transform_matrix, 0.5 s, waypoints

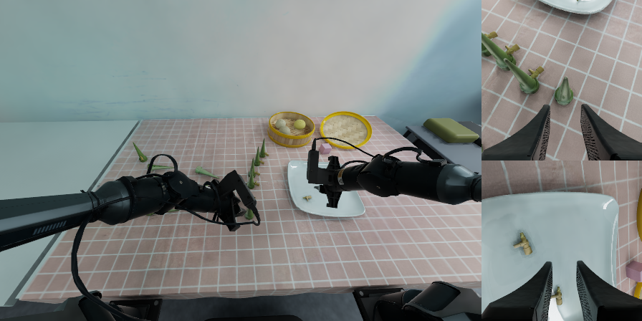R 313 -216 81, 53 5 -85, 84 -18 52, 23. L 234 46 89, 24 -57 -79, -92 -39 -1, 29. Camera 10 49 515, 69 -3 -72, -4 -100 0
right matrix: 0.127 0.838 0.531 0.313 0.982 -0.180 0.049 -0.216 0.137 0.515 -0.846 0.081; gripper: 0.023
left matrix: 0.299 -0.923 0.243 0.234 -0.729 -0.385 -0.566 0.046 0.616 -0.008 -0.788 0.089; gripper: 0.029

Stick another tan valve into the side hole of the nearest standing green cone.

right matrix: 0.198 0.973 0.119 0.328 0.980 -0.195 -0.034 -0.305 -0.010 0.123 -0.992 0.060
left matrix: 0.299 -0.922 0.244 0.234 -0.728 -0.386 -0.567 0.046 0.617 -0.008 -0.787 0.090; gripper: 0.030
